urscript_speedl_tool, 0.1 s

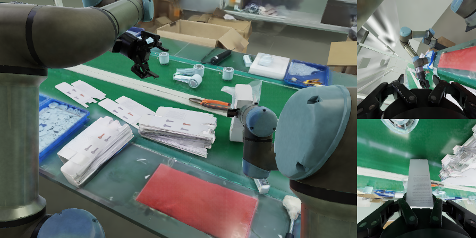R 247 587 752, 9 54 83, -99 0 11, 68. L -53 382 737, 78 16 -60, -34 92 -20, 87. Camera 729, 0 64 77, 100 0 0

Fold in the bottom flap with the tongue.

speedl(in_tool([0.007, -0.001, 0.005, 0.00, 0.00, 0.00]), a=5) # right
rq_move(175) # right
speedl(in_tool([0.000, 0.000, 0.000, 0.00, 0.00, 0.00]), a=5) # left
rq_move(0) # left
